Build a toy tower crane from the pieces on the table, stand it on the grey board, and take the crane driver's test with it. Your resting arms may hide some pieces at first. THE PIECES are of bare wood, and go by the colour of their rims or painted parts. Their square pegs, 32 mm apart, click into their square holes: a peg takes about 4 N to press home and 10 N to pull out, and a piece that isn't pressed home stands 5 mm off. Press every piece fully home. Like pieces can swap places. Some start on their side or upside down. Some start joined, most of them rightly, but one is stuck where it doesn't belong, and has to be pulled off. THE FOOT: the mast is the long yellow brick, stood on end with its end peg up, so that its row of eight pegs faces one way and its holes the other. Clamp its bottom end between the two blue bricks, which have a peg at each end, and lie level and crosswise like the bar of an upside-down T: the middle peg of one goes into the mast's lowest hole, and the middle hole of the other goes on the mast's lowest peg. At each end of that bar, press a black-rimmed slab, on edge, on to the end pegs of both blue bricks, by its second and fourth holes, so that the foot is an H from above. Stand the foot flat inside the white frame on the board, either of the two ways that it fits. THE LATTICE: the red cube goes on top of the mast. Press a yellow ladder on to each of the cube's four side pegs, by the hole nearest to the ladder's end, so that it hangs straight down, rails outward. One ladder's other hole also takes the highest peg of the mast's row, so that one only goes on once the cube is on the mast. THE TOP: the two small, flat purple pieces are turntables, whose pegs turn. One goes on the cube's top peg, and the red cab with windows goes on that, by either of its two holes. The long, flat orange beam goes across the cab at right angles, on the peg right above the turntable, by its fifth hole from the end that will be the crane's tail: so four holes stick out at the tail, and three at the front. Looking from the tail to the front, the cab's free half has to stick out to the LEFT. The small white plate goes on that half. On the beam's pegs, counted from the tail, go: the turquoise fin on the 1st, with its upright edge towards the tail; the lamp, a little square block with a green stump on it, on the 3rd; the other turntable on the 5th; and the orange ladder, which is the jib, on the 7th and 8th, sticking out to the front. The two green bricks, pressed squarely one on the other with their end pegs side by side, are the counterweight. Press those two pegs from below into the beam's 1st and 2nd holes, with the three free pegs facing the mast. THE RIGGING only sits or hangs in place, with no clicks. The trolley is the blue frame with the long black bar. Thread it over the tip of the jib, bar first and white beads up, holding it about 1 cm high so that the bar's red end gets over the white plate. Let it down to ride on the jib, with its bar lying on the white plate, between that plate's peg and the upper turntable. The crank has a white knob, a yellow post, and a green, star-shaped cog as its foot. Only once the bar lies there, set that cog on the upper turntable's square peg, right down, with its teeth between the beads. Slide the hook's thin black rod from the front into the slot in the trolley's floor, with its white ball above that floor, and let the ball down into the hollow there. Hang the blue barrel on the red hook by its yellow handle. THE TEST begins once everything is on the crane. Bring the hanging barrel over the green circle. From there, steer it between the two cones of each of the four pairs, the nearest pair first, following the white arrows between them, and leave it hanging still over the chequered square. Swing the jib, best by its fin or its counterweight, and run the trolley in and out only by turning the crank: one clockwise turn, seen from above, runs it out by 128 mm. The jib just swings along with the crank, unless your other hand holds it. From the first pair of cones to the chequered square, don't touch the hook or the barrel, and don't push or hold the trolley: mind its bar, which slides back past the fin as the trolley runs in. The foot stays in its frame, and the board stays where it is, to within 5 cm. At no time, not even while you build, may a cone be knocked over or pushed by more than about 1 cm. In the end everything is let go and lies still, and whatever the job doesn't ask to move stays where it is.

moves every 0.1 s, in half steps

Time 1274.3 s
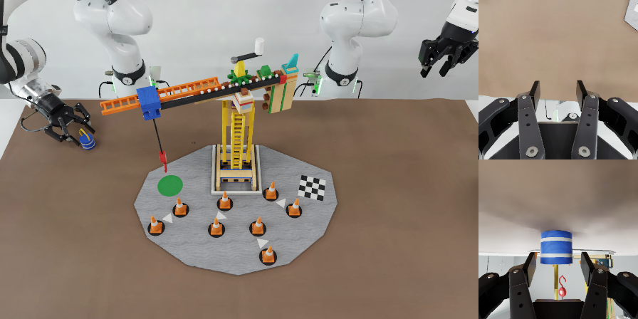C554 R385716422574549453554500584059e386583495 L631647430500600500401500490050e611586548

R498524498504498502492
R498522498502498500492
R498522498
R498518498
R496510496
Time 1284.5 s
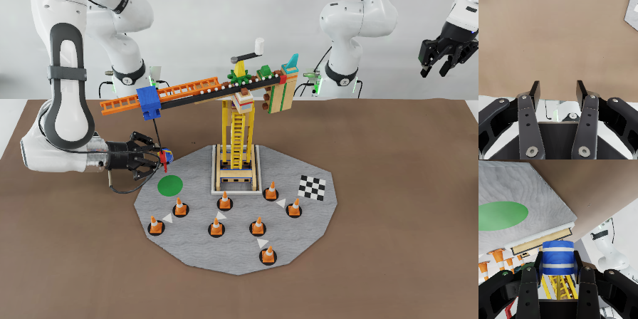C554 R453704398582546534483463591039e405594465 L631647430500600500401500490050e611586548

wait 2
R500502496
R500502494
R500502490
R501502486
R503502480
R503502474
R505502468
R505504464
R505508462
R506512460
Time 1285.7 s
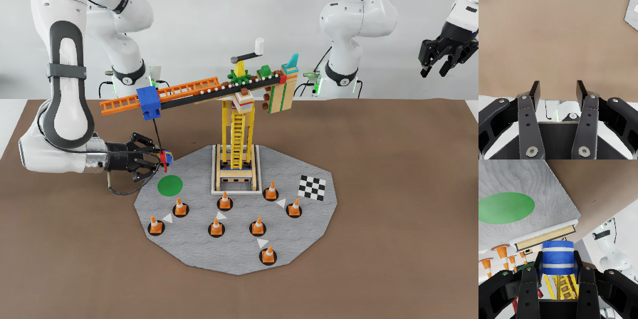C554 R453702395582547533483464592039e405594465 L631647430500600500401500490050e611586548

R506518460498500498490
R506522460
R505524462494498496490
R505526462492498496490
R505528462488498496490
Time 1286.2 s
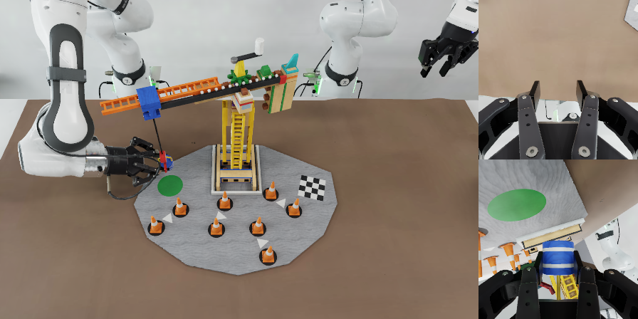C554 R454703391582548532484466593039e405595463 L631647430500600500401500490050e611586548

R505528464486498493490
R505530466482498493490
R505530468480498493490
R505530468478498493490
R505530472478496493490
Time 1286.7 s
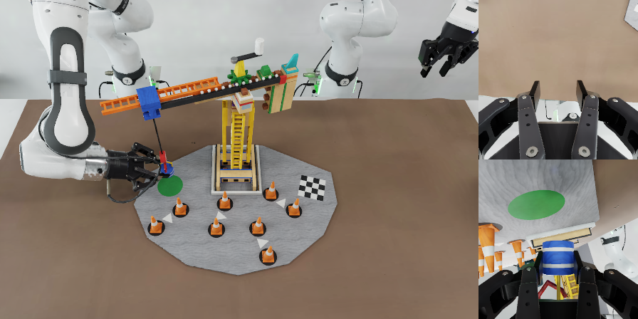C554 R455705387583549527483477596039e406596462 L631647430500600500401500490050e611586548

R505530476478496493490
R503532478478498493490
R503532482476498491490
R503532484476498491490
R503528486480498493490
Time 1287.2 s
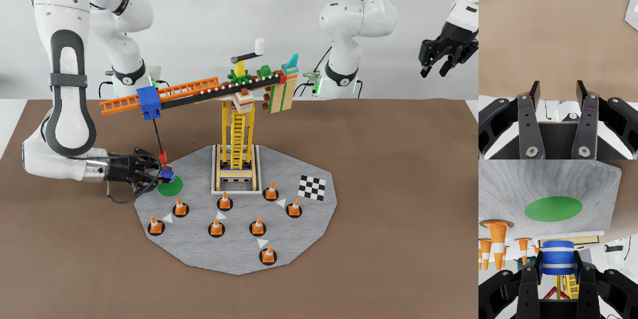C554 R455708385584550521482490598039e406596462 L631647430500600500401500490050e611586548

R502524488484498495490
R502520490490498496490
R502516492492498496490
R502514492494500496490
R502514492
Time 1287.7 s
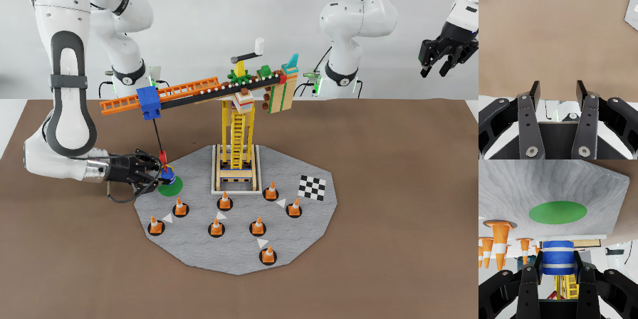C554 R455709384585550519482494598039e406596462 L631647430500600500401500490050e611586548

R500514492
R500514494
R500512494
R500510494
R502504494
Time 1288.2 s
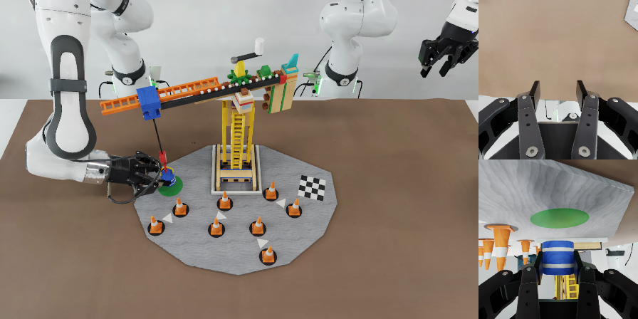C554 R455711384585549518482496598039e406597461 L631647430500600500401500490050e611586548

R502500494
R500496494
R500496496
hold
hold
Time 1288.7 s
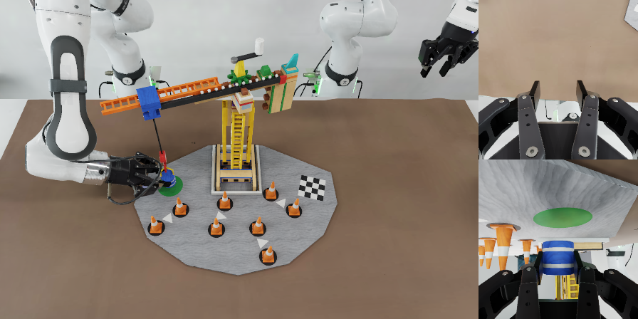C554 R456711383585549518482497598039e406597461 L631647430500600500401500490050e611586548

hold
hold
R500500502502500500534
R500500502502500500534
R500500500502500500534
R500500500502500500527
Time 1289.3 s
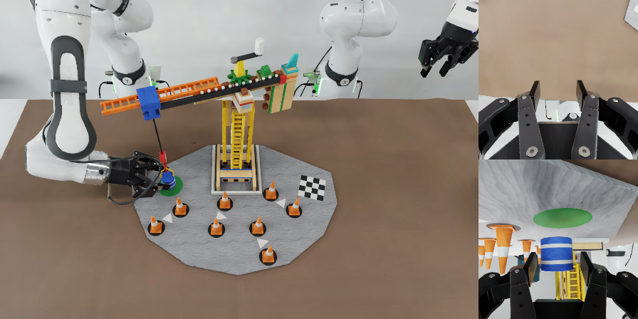C554 R456711383585549518482497598064e406597461 L631647430500600500401500490050e611586548

R500500500502500500515
hold
hold
hold
hold
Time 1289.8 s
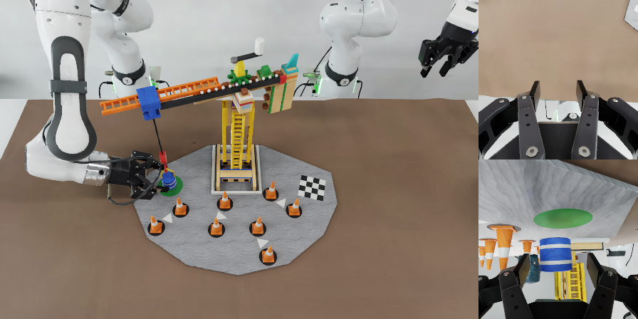C554 R456711383585549518482496598073e406597460 L631647430500600500401500490050e611586548

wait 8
R494498500 L490496498498504502500
R492496500 L482492497498508502500
R476488497 L448476492496522510500
R462480495 L416462489491536516500
R440464496 L374444485487554524490
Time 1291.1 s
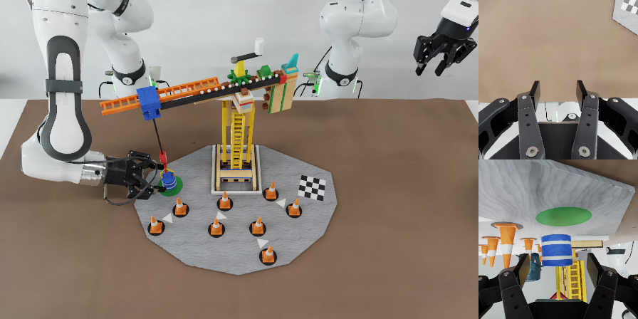C554 R453709382586548518482496598073e405597461 L624644428496600497400496501050e613587548

R422450495 L348430486483566527490
R419430517498498502477 L330422485479572527490
R424412539498498504477 L324418485477576527500
R451396584498498504478 L320418485473578527500
R477386619498498504493 L323418483469578527500
